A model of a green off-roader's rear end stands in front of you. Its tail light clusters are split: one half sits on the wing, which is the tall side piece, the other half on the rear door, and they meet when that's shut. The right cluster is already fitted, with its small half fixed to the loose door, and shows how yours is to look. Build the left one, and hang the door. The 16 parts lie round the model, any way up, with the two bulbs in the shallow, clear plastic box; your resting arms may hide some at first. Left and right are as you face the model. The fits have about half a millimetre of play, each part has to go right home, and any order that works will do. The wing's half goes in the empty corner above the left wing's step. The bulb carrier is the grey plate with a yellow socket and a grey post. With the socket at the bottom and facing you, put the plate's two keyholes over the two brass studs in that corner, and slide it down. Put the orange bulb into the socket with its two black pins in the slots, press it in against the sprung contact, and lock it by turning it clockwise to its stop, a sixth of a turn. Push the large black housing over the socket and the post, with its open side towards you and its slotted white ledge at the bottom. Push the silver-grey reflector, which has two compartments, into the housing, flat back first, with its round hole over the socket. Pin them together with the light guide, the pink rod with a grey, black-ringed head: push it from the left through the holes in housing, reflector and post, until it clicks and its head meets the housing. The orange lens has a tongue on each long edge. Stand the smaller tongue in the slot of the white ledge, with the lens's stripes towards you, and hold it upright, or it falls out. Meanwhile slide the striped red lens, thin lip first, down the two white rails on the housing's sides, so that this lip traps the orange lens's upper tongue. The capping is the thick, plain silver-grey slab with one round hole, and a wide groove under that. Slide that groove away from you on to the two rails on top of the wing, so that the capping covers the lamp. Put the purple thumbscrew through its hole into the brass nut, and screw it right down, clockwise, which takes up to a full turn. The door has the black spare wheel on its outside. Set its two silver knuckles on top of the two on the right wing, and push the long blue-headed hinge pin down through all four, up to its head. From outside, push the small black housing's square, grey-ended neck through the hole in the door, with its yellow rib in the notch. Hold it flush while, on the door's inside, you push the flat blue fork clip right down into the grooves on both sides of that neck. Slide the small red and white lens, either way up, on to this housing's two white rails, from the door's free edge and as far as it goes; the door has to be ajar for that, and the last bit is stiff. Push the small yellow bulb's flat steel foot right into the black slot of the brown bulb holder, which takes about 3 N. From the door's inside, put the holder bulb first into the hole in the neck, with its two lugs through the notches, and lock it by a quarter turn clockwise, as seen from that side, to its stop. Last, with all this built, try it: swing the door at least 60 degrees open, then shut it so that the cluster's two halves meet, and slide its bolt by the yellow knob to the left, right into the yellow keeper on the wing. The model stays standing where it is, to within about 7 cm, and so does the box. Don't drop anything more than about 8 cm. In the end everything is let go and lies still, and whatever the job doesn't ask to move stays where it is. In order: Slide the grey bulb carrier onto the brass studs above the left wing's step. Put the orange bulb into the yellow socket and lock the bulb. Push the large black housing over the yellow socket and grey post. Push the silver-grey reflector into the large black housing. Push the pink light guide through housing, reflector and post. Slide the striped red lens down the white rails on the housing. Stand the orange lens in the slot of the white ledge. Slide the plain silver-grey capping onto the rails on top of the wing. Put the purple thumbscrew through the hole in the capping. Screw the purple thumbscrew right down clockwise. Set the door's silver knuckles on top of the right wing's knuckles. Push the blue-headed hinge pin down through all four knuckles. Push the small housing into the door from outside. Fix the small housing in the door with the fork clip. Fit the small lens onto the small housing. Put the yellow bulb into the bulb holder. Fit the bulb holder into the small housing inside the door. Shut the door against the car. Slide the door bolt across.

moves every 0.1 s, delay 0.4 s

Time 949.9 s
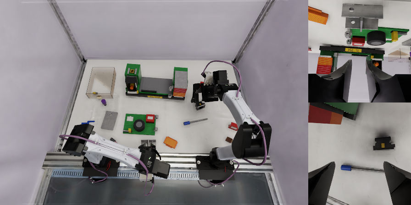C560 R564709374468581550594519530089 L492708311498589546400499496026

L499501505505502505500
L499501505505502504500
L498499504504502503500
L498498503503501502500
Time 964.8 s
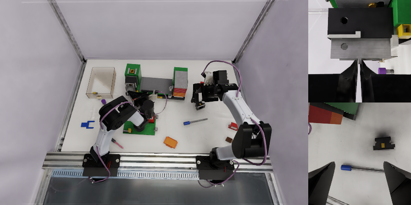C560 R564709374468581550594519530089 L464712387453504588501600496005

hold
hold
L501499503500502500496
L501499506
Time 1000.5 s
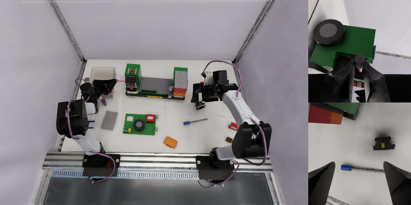C560 R564709374468581550594519530089 L445701404535514593502401514016

L503501500
L505500500
L508500501
L508500501
L510500500
L511500500
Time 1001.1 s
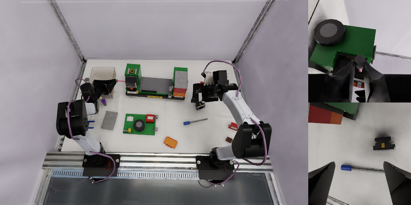C560 R564709374468581550594519530089 L445701404535514593502401514016

L513500499
L513500500
L514500499
L515500499
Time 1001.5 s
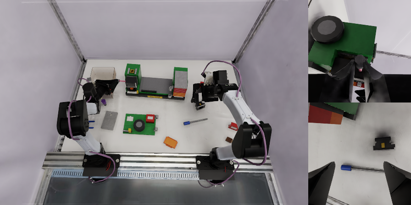C560 R564709374468581550594519530089 L449701404536514592503401514016

L516500499
L519500499
L518500499
L516500499
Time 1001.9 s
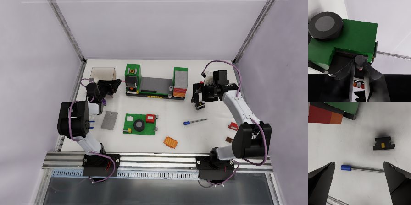C560 R564709374468581550594519530089 L452701404534515593502401515016

L513499499
L512499498
L512499497501503500490
L510499497501504500490
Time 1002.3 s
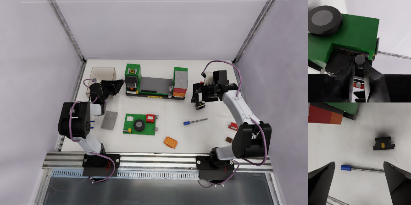C560 R564709374468581550594519530089 L456701404534515593502401515016

L511499496501505500490
L513499495501507500490
L513499495501507500490
L513499495501507500490
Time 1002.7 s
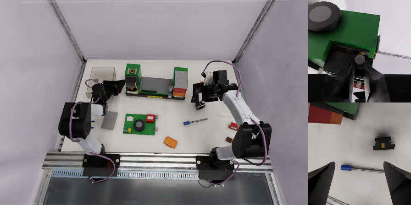C560 R564709374468581550594519530089 L459701403534515593502401515016

L513499495501507500490
L513499495501507500490
L513499495501507500490
L513499495501506500490
L512499496501506500490
L512499496501506500490
L511499496501506500490
L511499496501506500490
L511499496501506499490
L511500496501506499490
L511500496501506499490
L511499496501506499490
L511499496501506499490
L511500496501506499490
L511499496501506499490
L506500498500503500490
L500501500500499500490
L500501500500499500521
L500501500500500500521
L501501500500500500520
L492500503500496501500
L492500503500496501500
L492500503500496500500
L492500503500496500500
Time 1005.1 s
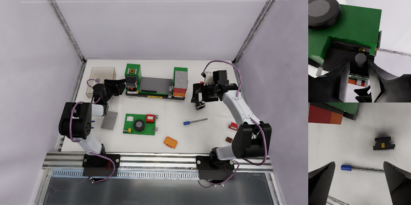C560 R564709374468581550594519530089 L461701402537515592502401515035

L490501500499496501500
L487502497499496501500
L486501494499496501500
L485501491499496501500
L485500491498496501500
L486501494498496500500
L488502495498496500500
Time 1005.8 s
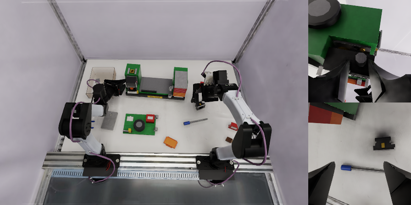C560 R564709374468581550594519530089 L461701401537515592503401515035

L488503495498496499500
L487503494498495499500
L488502494498495499500
L488502497498495499500
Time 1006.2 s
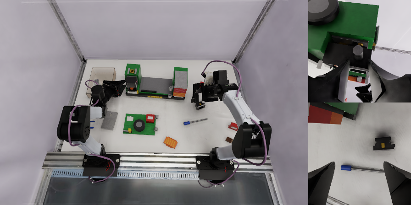C560 R564709374468581550594519530089 L460699399538514592504401513035

L488502501498495499500
L485503504498493500500
L484504505498492500500
L483504506498491500500
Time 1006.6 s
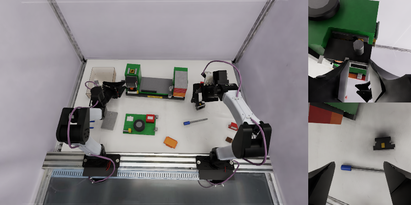C560 R564709374468581550594519530089 L460699396539514591504401513035

L483504506498491500500
L486504505498492500500
L488503505498494500500
L491502503498496499500
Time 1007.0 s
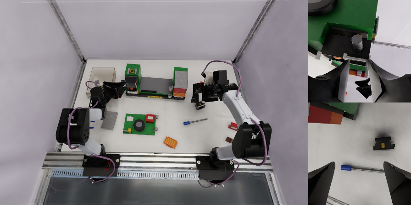C560 R564709374468581550594519530089 L461699395541513590503401513035

L495501502
hold
hold
L502498500
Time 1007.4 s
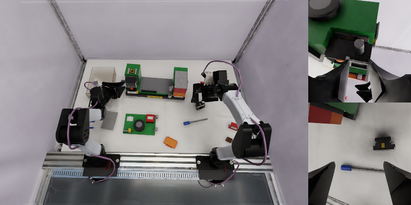C560 R564709374468581550594519530089 L459699396537514592503401514035

L502498500
L502498500
L501498500
L501498500
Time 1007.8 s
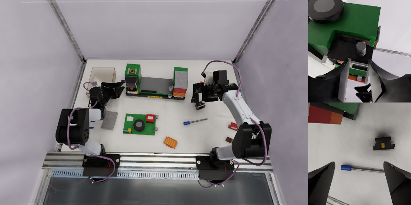C560 R564709374468581550594519530089 L458700397535516592502401516035

L501498501
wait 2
L497496494
L494493488
L489491479500501501500
L487494471498502501500
L487500467494504503500
L489506466490507504500
L492508474486511505464
L496511480482514505464
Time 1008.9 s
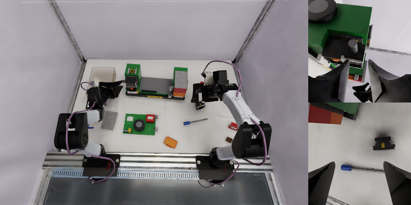C560 R564709374468581550594519530089 L455695394534512593502401512035

L501509492481517505476
L504503500482518504500
L506502504482519503500
L506508507480519502500
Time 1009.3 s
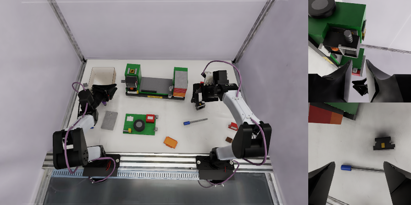C560 R564709374468581550594519530089 L449690387535516592505401516012

L506513507480520500500
L506514506480520499500
L506515505482521497500
L506516503483521496500
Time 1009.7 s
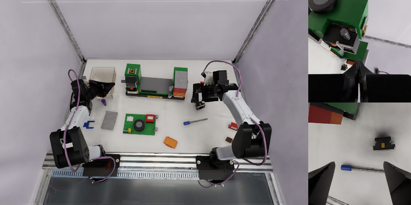C560 R564709374468581550594519530089 L448685389545528585512404525000

L506516501484520494500
L505517499485518493500
L504516498487517492500
L504516498489516491500
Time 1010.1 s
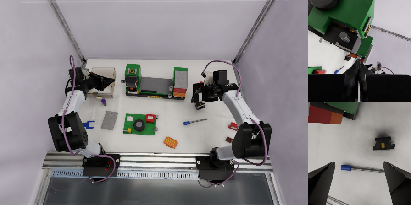C560 R564709374468581550594519530089 L448685396558541570518409538000

L503516499490515490500
L503516500490514489500
L503515500491514488500
L502515500491513488500
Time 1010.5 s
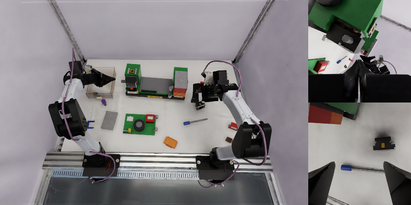C560 R564709374468581550594519530089 L447688399568546557521413544000

L502515500492512487500
L501516500492511486500
L501517500493510485500
L500517500493510484500
